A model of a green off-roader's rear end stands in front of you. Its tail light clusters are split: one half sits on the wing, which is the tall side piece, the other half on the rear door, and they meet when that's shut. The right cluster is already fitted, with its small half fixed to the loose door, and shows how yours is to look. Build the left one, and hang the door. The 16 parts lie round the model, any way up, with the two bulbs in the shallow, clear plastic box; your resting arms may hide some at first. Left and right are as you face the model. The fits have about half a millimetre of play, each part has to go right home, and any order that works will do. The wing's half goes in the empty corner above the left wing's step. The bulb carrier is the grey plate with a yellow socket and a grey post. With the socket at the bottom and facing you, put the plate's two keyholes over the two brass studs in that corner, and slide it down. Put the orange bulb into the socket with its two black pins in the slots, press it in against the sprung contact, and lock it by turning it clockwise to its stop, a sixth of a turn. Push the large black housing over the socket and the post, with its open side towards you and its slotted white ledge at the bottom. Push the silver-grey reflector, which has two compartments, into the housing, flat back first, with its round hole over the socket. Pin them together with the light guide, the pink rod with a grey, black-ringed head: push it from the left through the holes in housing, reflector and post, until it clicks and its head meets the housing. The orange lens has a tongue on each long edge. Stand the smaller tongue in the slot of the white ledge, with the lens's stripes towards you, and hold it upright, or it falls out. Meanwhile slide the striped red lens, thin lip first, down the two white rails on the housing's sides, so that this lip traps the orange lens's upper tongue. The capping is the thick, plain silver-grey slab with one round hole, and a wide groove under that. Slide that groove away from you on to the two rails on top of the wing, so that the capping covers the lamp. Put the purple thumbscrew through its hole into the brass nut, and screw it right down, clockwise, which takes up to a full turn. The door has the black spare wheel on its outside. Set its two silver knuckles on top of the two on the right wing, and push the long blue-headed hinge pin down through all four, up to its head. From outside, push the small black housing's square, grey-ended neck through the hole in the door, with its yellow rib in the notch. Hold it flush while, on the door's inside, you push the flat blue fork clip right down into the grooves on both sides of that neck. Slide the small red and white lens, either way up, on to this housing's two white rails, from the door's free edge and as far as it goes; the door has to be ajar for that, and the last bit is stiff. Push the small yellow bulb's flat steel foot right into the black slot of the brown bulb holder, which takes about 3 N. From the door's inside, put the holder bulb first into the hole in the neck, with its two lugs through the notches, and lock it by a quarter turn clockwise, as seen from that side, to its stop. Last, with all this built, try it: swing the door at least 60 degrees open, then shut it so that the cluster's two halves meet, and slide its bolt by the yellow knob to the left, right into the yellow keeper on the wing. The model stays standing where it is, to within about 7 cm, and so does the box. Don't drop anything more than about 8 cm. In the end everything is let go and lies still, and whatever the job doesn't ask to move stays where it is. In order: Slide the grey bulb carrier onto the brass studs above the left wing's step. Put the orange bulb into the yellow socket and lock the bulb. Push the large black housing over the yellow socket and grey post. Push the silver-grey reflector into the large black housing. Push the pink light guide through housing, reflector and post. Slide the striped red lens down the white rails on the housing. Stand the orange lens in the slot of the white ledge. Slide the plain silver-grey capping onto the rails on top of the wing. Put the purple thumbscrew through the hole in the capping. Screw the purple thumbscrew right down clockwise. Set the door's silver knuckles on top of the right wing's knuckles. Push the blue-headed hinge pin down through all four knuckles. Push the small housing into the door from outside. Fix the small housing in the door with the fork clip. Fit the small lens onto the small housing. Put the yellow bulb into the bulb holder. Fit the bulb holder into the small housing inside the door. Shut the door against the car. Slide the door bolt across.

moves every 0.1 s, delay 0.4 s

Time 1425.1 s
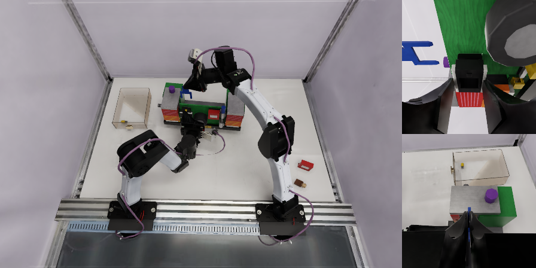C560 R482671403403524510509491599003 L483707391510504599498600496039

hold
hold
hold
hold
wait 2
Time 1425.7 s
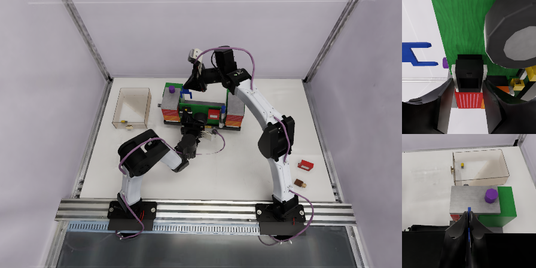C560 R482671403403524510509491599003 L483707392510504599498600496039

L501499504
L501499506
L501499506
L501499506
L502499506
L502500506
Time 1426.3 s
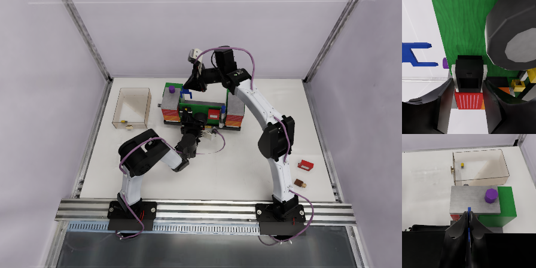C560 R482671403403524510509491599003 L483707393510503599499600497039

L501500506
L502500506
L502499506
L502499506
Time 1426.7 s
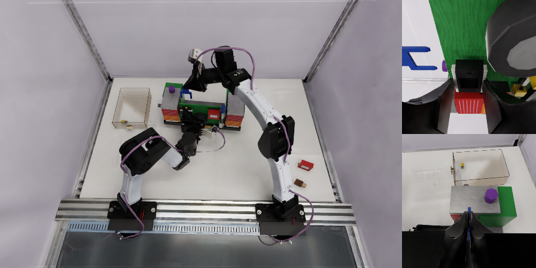C560 R482671403403524510509491599003 L483707395510503599499600497039

L502499506
L502499506
L502499506
L502499506
L502499506
L502499506
L502499506
L502499506
L502499506
L502499506
L502499506
L502499503
L503500500499501501490
L503500500
L503500498
L502500495
L502500493
L501500491
L500500492
L500500492
L499500492
L499500492
L500500492
L499500493
L499500494
L500500496
hold
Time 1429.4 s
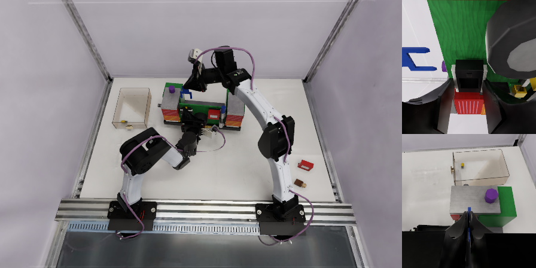C560 R482671403403524510509491599003 L483707395509503600499600497039

hold
hold
hold
hold
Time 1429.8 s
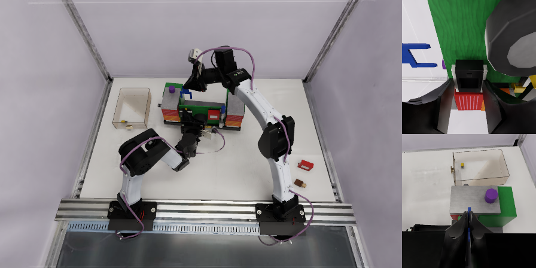C560 R482671403403524510509491599003 L483707393509503600498600497039

hold
hold
L503500503500498499490
L504500505500496499490
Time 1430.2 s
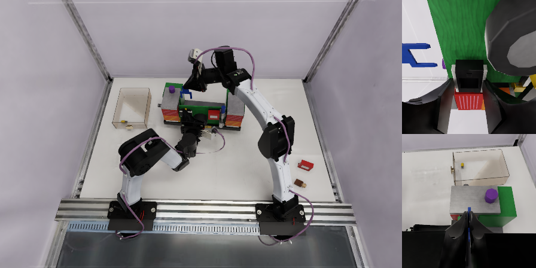C560 R482671403403524510509491599003 L483707393509504600498600496039

L504500505500496499490
L503500505500497499490
L502502504
L502502504
L502501504
L502501504
L502502504
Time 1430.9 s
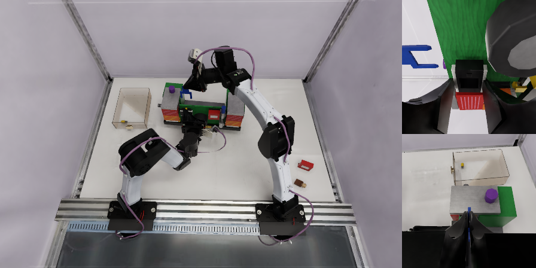C560 R482671403403524510509491599003 L483706393507504600498600496039

L501502503
L501501502
hold
hold
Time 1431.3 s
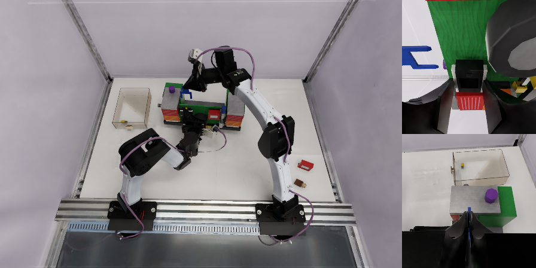C560 R482671403403524510509491599003 L483706394506504600498600496039

hold
L501501498500502500490
L500501495
L500500493500504500490
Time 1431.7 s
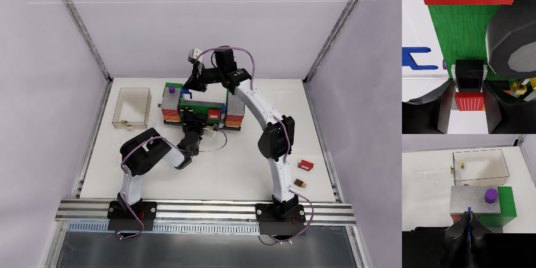C560 R482671403403524510509491599003 L484706394505504600498600496039

L500500491500505500490
L500500491500505500490
L501499493500504501490
L502499494499503501490
L502499494499503501490
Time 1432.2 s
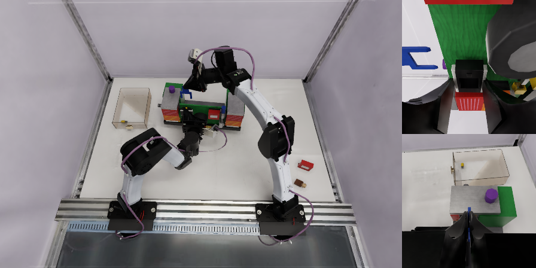C560 R482671403403524510509491599003 L483707394506504600499600496039

L502499494499503501490
L502499494499503501490
L502499495499503501490
L502499496
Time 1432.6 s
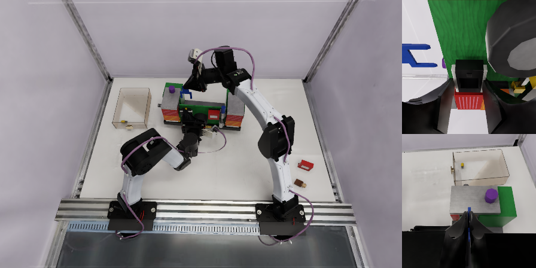C560 R482671403403524510509491599003 L483707393507503600500600497039

L503498499
L503499500
L503499500
L503499500
L503499500
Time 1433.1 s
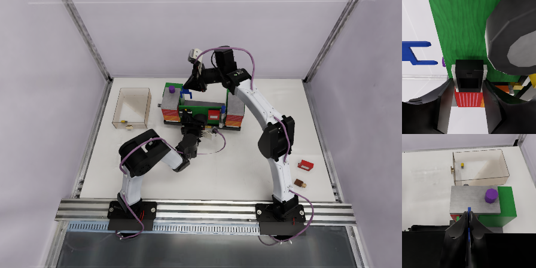C560 R482671403403524510509491599003 L483707392508504600499600496039

L502499500
L502500500
L502500500
L502500500
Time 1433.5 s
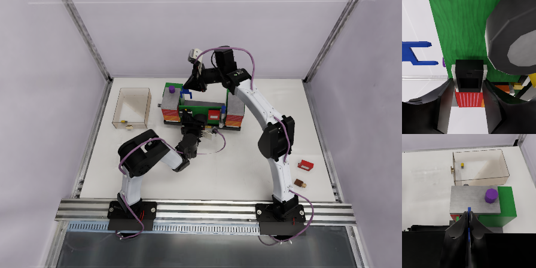C560 R482671403403524510509491599003 L483707392508504600499600496039

L502500500
L502500500
L502500500
L504499504501500502490
L505499508501499503490
L505501507501499504490
L504503507500499504490
L502504507500498504490
L500504506500497503490
L500502507500497501490
L499501506500497499490
L500499506501497498490
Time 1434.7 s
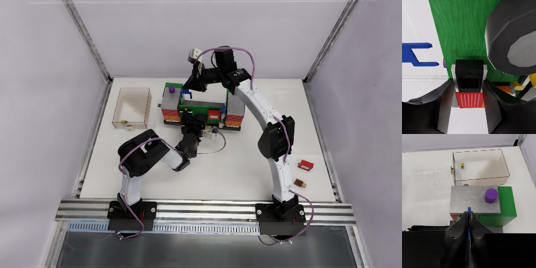C560 R482671403403524510509491599003 L483706392508504600498600496039

L500497506501497496490
L503496505502498496490
L505496505502499497490
L506498504501500498490
L507499504501500500490
L504500505
L502500505501499502490
L502500505501498501490
L502500505
L501500506
L502500506
L502500506
L501500506
L501500503
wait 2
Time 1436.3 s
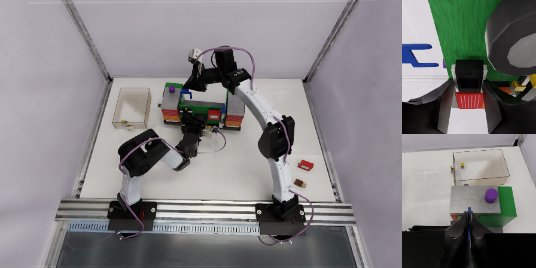C560 R482671403403524510509491599003 L483706393507504600498600496039

hold
hold
L501500498
L501500498
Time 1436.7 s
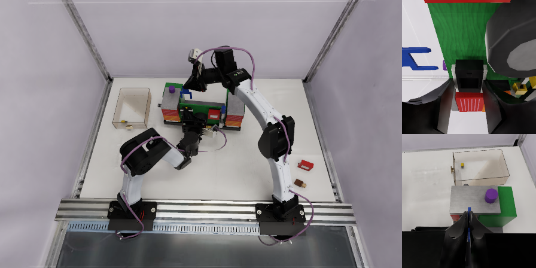C560 R482671403403524510509491599003 L484706394507504600498600496039

L501500498
L501500498
L501500498
hold
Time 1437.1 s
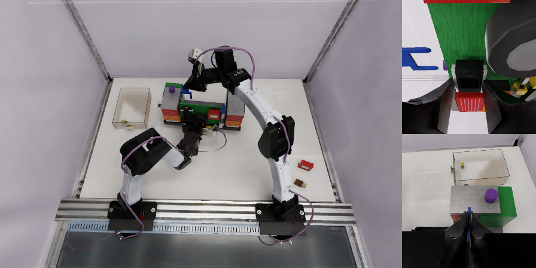C560 R482671403403524510509491599003 L484706394506504600498600497039

hold
hold
hold
hold
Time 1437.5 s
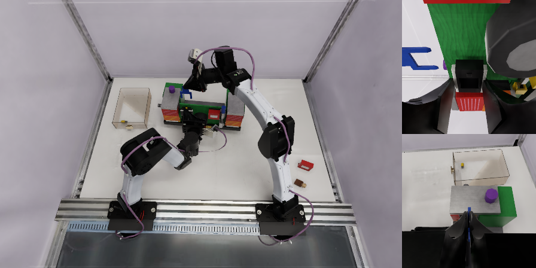C560 R482671403403524510509491599003 L484706394506504600498600497039

L501500501499503500490
L502501502499505500490
L503501502499506500490
L504501503499507500490
L506501502499508500490
L507501502499508500490
L507501502499508500490
L508501502499508500490
L506501502499508500490
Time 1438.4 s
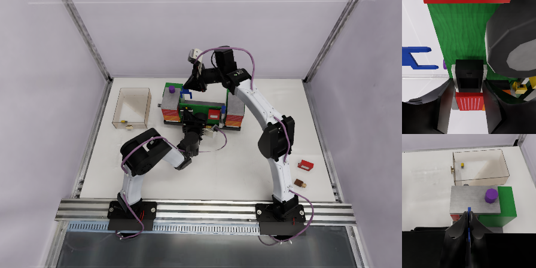C560 R482671403403524510509492599003 L484706394506504600498600497039

L505501503499507500490
L503501504499506500490
L502501505499505500490
L501501506499505500490
L501501507499504500490
L501501507499504500490
L501501507499504500490
L501501507499504500490
L501501507499504500490
L501501505499504500490
L501501504499503500490
L501501504499503500490
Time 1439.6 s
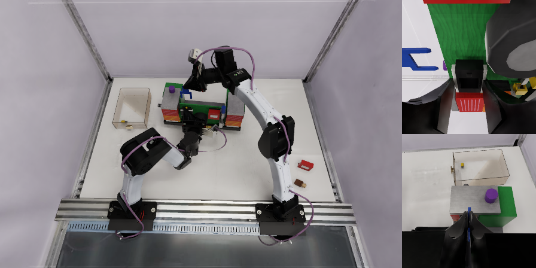C560 R482671403403524510509492599003 L484706395507504600498600497039

L501501504499503500490
L501501505499503500490
L501501505499503500490
L501501504499503500490
L501501504499503500490
L501501504499503500490
L501501504499503500490
L504501501499504500490
L506501498498505500490
L507501495498505500490
L508501494498505500490
L510501494498507500490
L512501493498508500490
L511501493498508500490
L511501493498508500490
L508501495498507500490
L506502496498506500490
L506502496498506500490
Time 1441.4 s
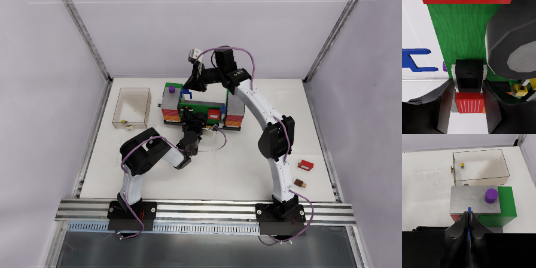C560 R482671403403524510509492599003 L484706395507504600498600496039

L507502496499506500490
L507501496499506500490
L506501496499506500490
L507502496498506500490
L507501496499506500490
L506502496499506500490
L506502496499505500490
L507501496499504500490
L506501496499504500490
L506501496499504500490
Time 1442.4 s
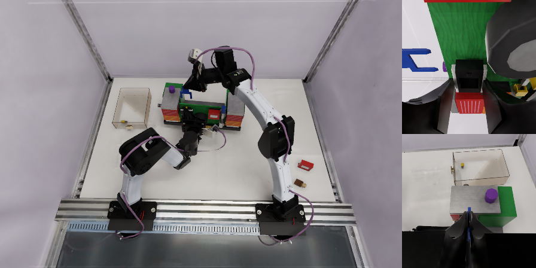C560 R482671403403524510509492599003 L484706395508504600498600496039

L506501496499504500490
L506502496499504500490
L503501497499502500490
L500500497499500500490
L498500498
L496501498499499500490
L494501499499498500490
L493501499
L493501500499497500490
L493501500499497500490
L494501501
L495501501499498500490
L497501502500499500490
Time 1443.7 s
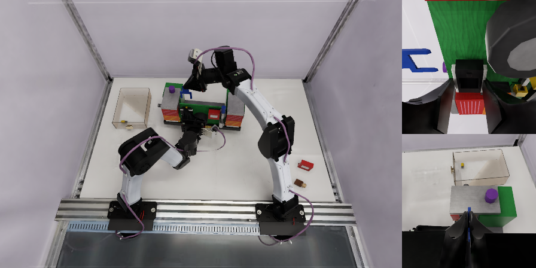C560 R482671403403524510509492599003 L484706395510504599498600496039

L498500503500500500490
L499500504
L500500505500501500490
L500500505
L500500504
L500500504
L500500504
L500500505
L500500505
L500500504
L500500504
L500500504
L500500504
L500500504
L500500505
L500500504
L499500503500503500490
L497500501500506500490
L495500500500505500490
L493501500499503500490
L492501499
L490501497499497500490
L490501497499496500490
L490501497499495500490
L490501497499494500490
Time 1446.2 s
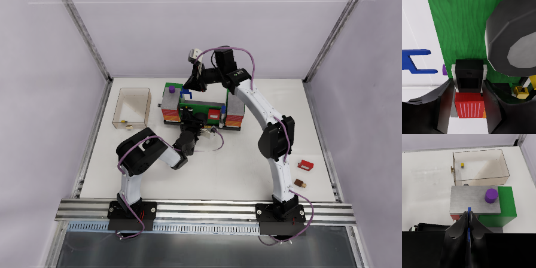C560 R482671403403524510509492599003 L483706396515504599497600496039

L491501497499494500490
L492501498499494500490
L493501499499494500490
L495501500499494500490
L496501500500494500490
L498500502500495500490
L500500503500495500490
L501500503500495500490
L502500504500495500490
L501500504500495500490
L501500503500496500490
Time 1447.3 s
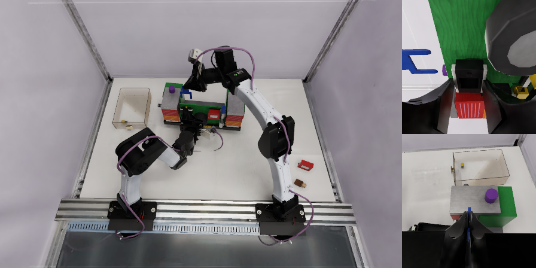C560 R482671403403524510509492599003 L483706396516505599497600496039

L501500503500496500490
L501500503500496500490
L501500503500496500490
L501500502500497499490
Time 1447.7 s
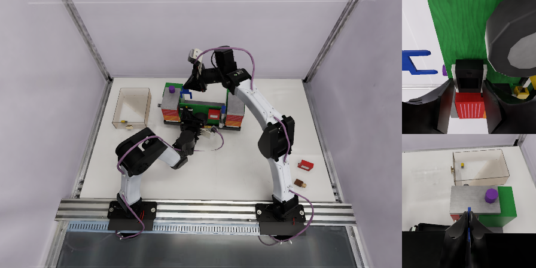C560 R482671403403524510509492599003 L483706396515505599497600495039

hold
hold
hold
hold
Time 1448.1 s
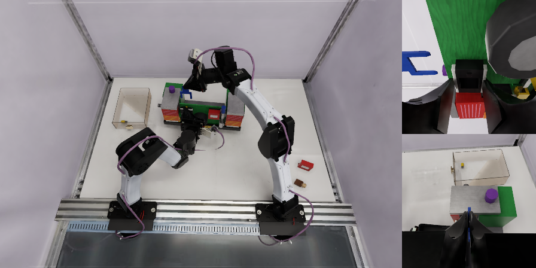C560 R482671403403524510509492599003 L483706396512505599497600495039

hold
hold
R500503499 L500500501
R499506499 L500500502
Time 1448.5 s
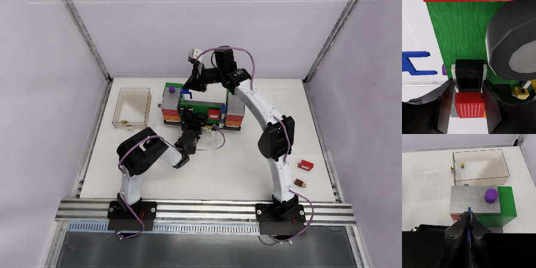C560 R482671403403524510509492599003 L484706396511505599497600495039

R499509498 L500500503
R500508498 L500500503
R499503498502501501497 L499500503
R499498498503501502497 L499500504
R499489498504501503497 L499500504
R499484498505501503497 L499500504
R500482498504501503497 L499500503
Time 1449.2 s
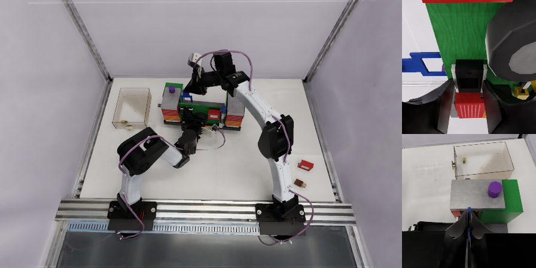C560 R483677402404526509508495600003 L484706396511505599497600495039

R500482498504501503497 L499500503
R501482498504501502497 L499500504
R501483497504501502497 L499500504
R501483497503501502497 L499500503
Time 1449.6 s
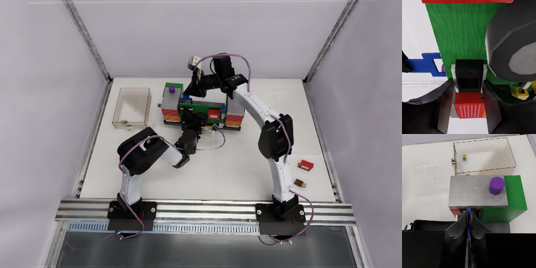C560 R482680402404526509508495600003 L484706396511505599498600495039

R500487498503501502497 L499500503
R500494500 L499500503
R500502502 L499500503
R500508503 L499500503
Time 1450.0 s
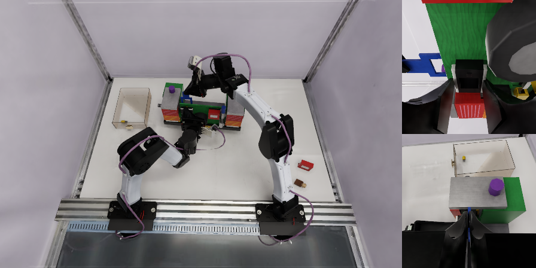C560 R482678402404525510508494599003 L484706396511505599498600495039

R500508502 L499500503
R500507502 L499500503
R500507502 L499500503
R500507501 L499500503
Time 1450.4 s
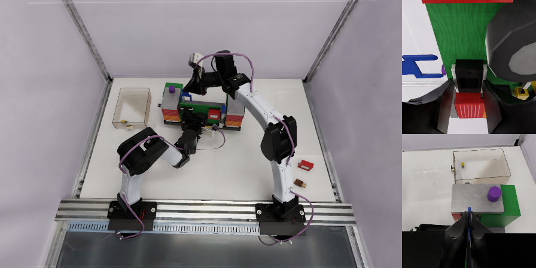C560 R482674401403522511509491599003 L484706396511505599498600495039

R500506501 L499500503
R500506501 L499500503
R499505501 L499500503
R499505501 L499500503
R499508500 L499500503
R500510500 L499500503
R500512499 L499500503
R499511498 L499500503
R499506498500500500497 L499500503
R499503498 L499500503
R498497498 L499500503
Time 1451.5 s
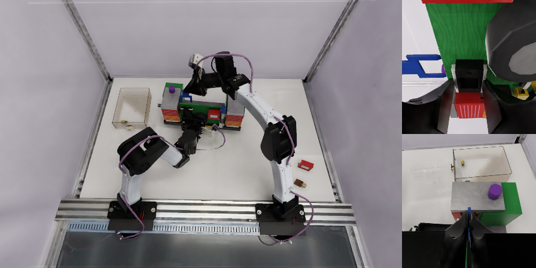C560 R483676401403524511509492599003 L484706396511505599498600495039

R498496498 L499500503
R499495497 L499500503
R499495497 L499500503
R500494498 L499500503
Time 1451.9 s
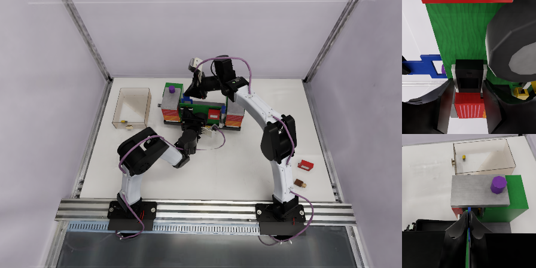C560 R483680401404525511510494599003 L484706396511505599498600495039

R500494498 L499500503
R500494498 L499500503
R500494498 L499500503
R500494498 L499500503
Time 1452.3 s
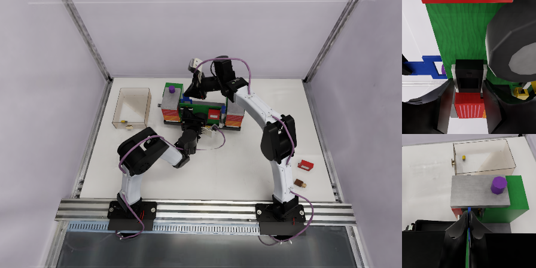C560 R482681401404525511509494599003 L484706396511505599498600495039

R500493498 L499500503
R500493498 L499500503
R500493498 L499500503
R500493498 L499500503
R500493498 L499500503
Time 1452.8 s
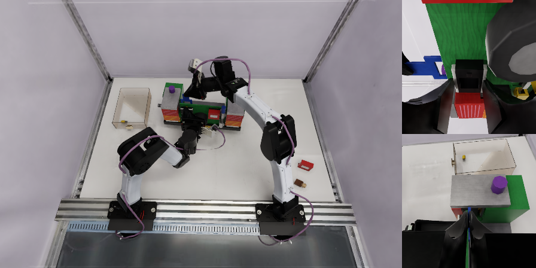C560 R482681401404525511510494599003 L484706396511505599498600495039

R500495499 L499500503
R500498499 L499500503
L499500503
L499500503
L499500503
R500502499 L499500503
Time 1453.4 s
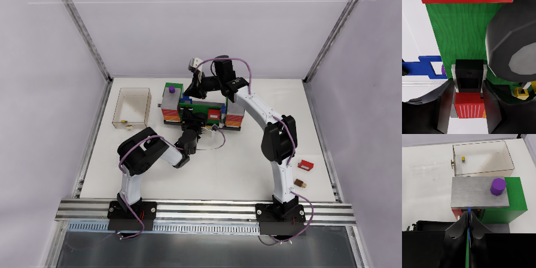C560 R483680401404524511510493599003 L484706396511505599498600495039

R500503499 L499500503
R500505499 L499500503
R500506499499500501497 L499500503
R500507499 L499500503
R500507498 L499500503
R501507498 L499500503
R501508498 L499500503
R501507498 L499500503
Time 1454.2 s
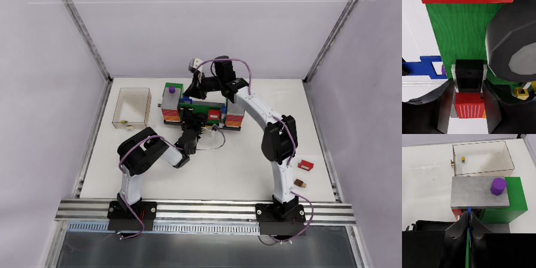C560 R483680401404524512510492599003 L484706396511505599498600495039

R501507499 L499500503
R501506499 L499500503
R501505499 L499500503
R501505499 L499500503
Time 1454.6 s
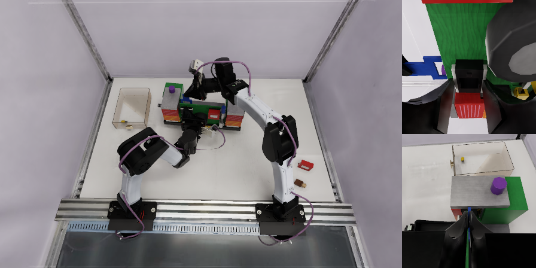C560 R483681401403523512510491599003 L484706396511505599498600495039

R500506499 L499500503
R501506499 L499500503
R501505499 L499500503
R501505499 L499500503
R501505498 L499500503
R500504498 L499500503
R500504498 L499500503
R501504498 L499500503
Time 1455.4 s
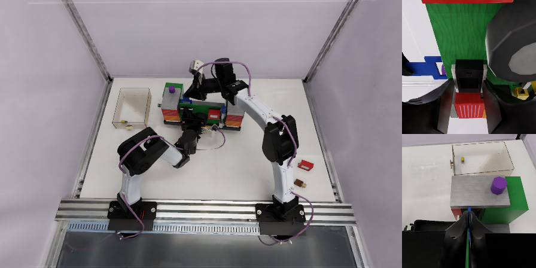C560 R483681401403523512510491599003 L484706396511505599498600495039

R501503499 L499500503
R501503499 L499500503
R500503498 L499500503
R500503498 L499500503
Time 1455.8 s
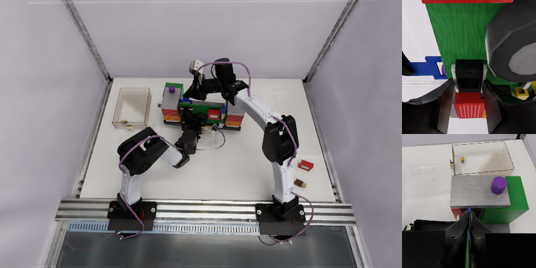C560 R483682401403523512510492599003 L484706396511505599498600495039

R500503498 L499500503
R500503498 L499500503
R500503498 L499500503
R500503499 L499500503
R500503499 L499500503
R500506499 L499500503
R500509500 L499500503
R501512501 L499500503
R501515501498499499497 L499500503
R500518501 L499500503
R500520501 L499500503
R499522501 L499500503
R500525501 L499500503
R500527501498500498497 L500499503
R500529501498500497497 L500499503
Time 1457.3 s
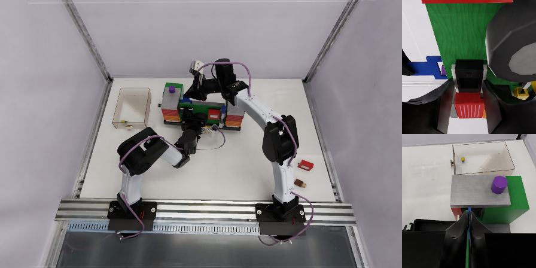C560 R483682401403522511510492599003 L484707396511505599498600495039

R500529501498500496497 L500499503
R500528502498500496497 L500499503
R500528502498500496497 L500499503
R499528502498500496497 L500499503
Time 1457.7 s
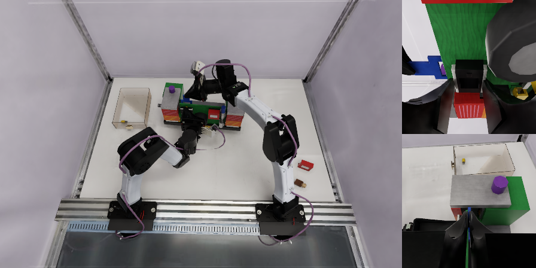C560 R483682401403520511509492599003 L483707397511505599498600495039

R499528502498500496497 L500499503
R499528502498501496497 L500499503
R499527501498501496497 L500499503
R500525501497501496498 L500499503
R499525501497501495498 L500499503
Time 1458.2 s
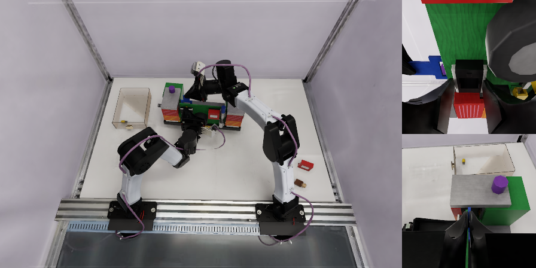C560 R483683401402519511509491599003 L483707397511505599498600495039

R499525502497501495498 L500499503
R499525502497501495498 L500499503
R499525502497501495498 L500499503
R499524502497501496498 L500499503
